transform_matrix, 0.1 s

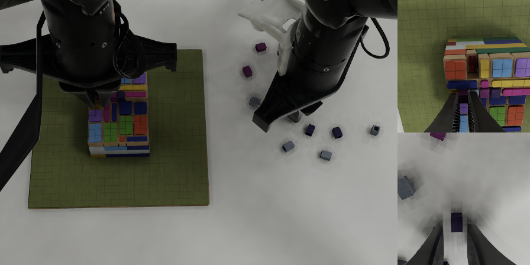R 311 -142 13, -2 0 -100, 69 -73 -1, 17. L 300 81 68, -1 -1 -100, 0 -100 1, 6. Camera -22 14 680, 41 -6 -91, -4 -100 4
right matrix: 0.727 0.687 -0.015 0.311 0.687 -0.727 0.005 -0.142 -0.008 -0.014 -1.000 0.013; gripper: 0.017
left matrix: 1.000 -0.004 -0.014 0.300 -0.004 -1.000 -0.006 0.081 -0.014 0.006 -1.000 0.068; gripper: 0.006

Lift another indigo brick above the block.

right matrix: 0.727 0.687 -0.006 0.312 0.687 -0.727 0.005 -0.142 -0.001 -0.008 -1.000 0.013; gripper: 0.001
left matrix: 1.000 -0.004 -0.016 0.296 -0.004 -1.000 -0.005 0.083 -0.016 0.005 -1.000 0.073; gripper: 0.002
